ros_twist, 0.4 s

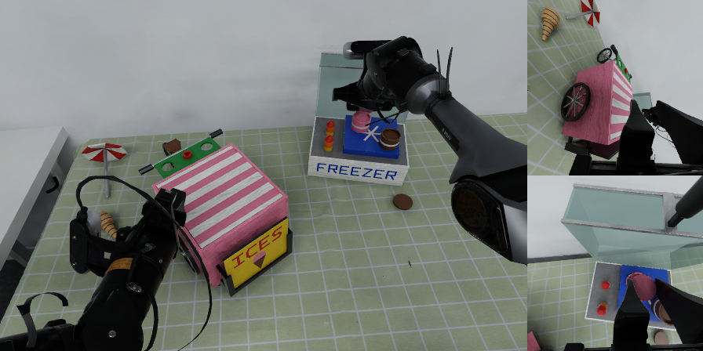R 604 -186 151, 59 -4 -80, -7 -100 0, 38. L 309 157 210, 94 -9 -32, 27 -36 89, 32. Camera 17 9 606, 66 3 -75, 0 -100 -5

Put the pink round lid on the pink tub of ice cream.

right_twist: {linear: {x: 0.018, y: 0.000, z: -0.019}, angular: {x: 0.00, y: 0.04, z: -0.01}}
right_gripper: {position: 0.034}
left_twist: {linear: {x: 0.000, y: 0.000, z: 0.000}, angular: {x: 0.00, y: 0.00, z: 0.00}}
left_gripper: {position: 0.032}
